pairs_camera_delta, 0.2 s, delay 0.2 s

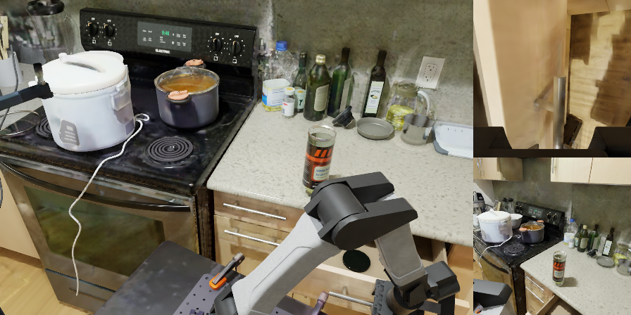R 329 345 914, 20 46 86, -28 87 -40, 30. Camera 1189, 0 -82 -58

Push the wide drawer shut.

position x=+11 y=-28 z=+69 rotation rx=+12.0 ry=-0.4 rz=-0.6 grip=-1
